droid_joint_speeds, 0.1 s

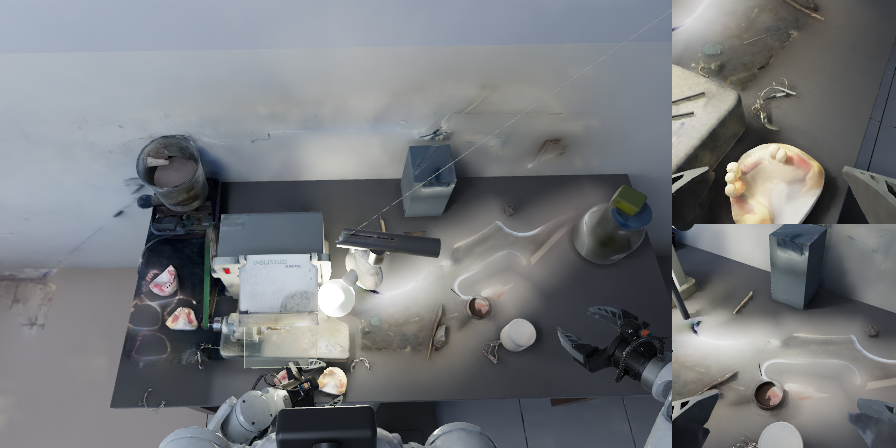R joints -148 -44 169 -101 34 27 78, 260 -504 298, 69 41 -59, 50 -87 -1, 79. L joints 131 -61 -70 -131 15 27 -34, 192 1 45, 35 -67 -66, -89 -46 0, 78. Camera 32 -14 1251, 44 -1 -90, -2 -100 0

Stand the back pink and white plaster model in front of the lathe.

[0.00, 0.00, 0.00, 0.00, 0.00, 0.00, 0.00, 0.00, 0.78, 0.23, -1.04, 0.10, -0.80, -1.13, -0.02, 0.00]
